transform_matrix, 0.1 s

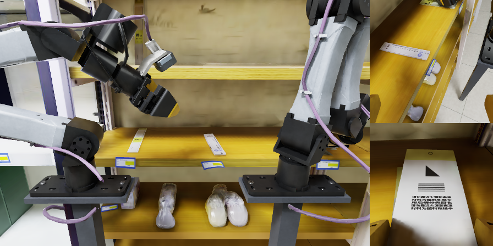R 247 -423 40, 90 -14 -41, -14 -99 4, 74. L 83 46 193, 41 -74 -54, -90 -41 -13, 93. Camera -413 2 293, 96 0 -29, 0 -100 0
right matrix: 0.409 -0.138 0.902 0.247 -0.018 -0.990 -0.143 -0.423 0.912 0.043 -0.408 0.040; gripper: 0.074
left matrix: 0.125 -0.903 0.410 0.083 -0.537 -0.409 -0.738 0.046 0.834 -0.128 -0.536 0.193; gripper: 0.093

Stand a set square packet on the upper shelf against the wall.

right matrix: 0.371 -0.150 0.916 0.247 -0.005 -0.987 -0.160 -0.425 0.929 0.055 -0.367 0.053; gripper: 0.069
left matrix: 0.125 -0.904 0.409 0.083 -0.537 -0.408 -0.738 0.046 0.834 -0.128 -0.536 0.193
